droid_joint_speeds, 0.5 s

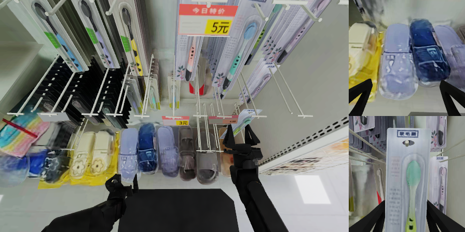R joints 16 6 6 -84 -5 -3 -45, 458 -201 576, 93 5 38, 5 -100 1, 56. L joints 8 -6 14 1 -14 -6 50, 353 266 222, 85 0 -53, 0 -100 0, 99. Torso joints 107. Base. Camera 220 24 1056, 50 -1 -86, -1 -100 0

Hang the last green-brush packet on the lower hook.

[-0.34, -0.02, 0.01, 0.25, 0.00, 0.01, 0.08, 0.55, 0.00, 0.00, 0.00, 0.00, 0.00, 0.00, 0.00, 0.01, 0.000, 0.000, 0.000, 0.000]
